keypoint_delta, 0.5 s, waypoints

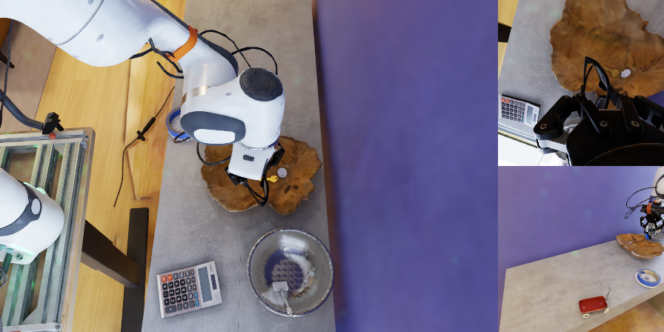R 8 819 387, -3 100 -1, 88 3 48, 50. Camera 937, 0 89 45, 100 0 0

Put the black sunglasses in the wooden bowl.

R472511559540501522471497484
